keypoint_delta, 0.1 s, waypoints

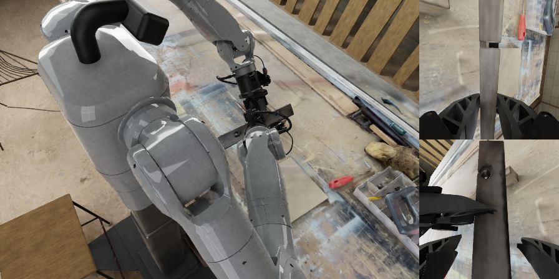R 148 713 594, 10 61 78, 36 71 -60, 73. L 176 718 627, 36 71 -60, 37 -71 -60, 17. Camera 840, 1 79 61, 100 -1 0

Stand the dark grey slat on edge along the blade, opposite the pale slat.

R499479470513529475486472522 L502499502486516511499492491
